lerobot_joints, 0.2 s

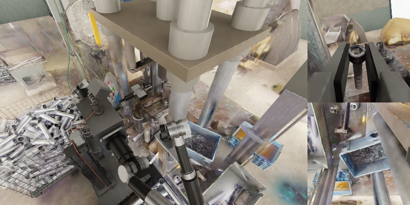R joints 59 22 16 -110 134 131 -118, 179 -488 547, 29 1 -96, -1 100 1, 82. L joints 62 89 131 119 -142 66 -27, 522 174 345, 100 -2 4, -1 -98 -20, 12. Camera -87 -676 1238, 42 54 -73, 79 -61 0
{"right_j1.pos": 59.3, "right_j2.pos": 22.4, "right_j3.pos": 15.5, "right_j4.pos": -110.0, "right_j5.pos": 134.2, "right_j6.pos": 131.1, "right_j7.pos": -118.0, "right_grip.pos": 100, "left_j1.pos": 61.6, "left_j2.pos": 89.4, "left_j3.pos": 130.6, "left_j4.pos": 118.7, "left_j5.pos": -141.9, "left_j6.pos": 66.3, "left_j7.pos": -26.7, "left_grip.pos": 14}

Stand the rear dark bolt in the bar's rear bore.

{"right_j1.pos": 59.3, "right_j2.pos": 22.4, "right_j3.pos": 15.5, "right_j4.pos": -110.0, "right_j5.pos": 134.2, "right_j6.pos": 131.1, "right_j7.pos": -118.0, "right_grip.pos": 100, "left_j1.pos": 57.9, "left_j2.pos": 100.5, "left_j3.pos": 120.7, "left_j4.pos": 112.9, "left_j5.pos": -153.6, "left_j6.pos": 73.6, "left_j7.pos": -15.9, "left_grip.pos": 0}
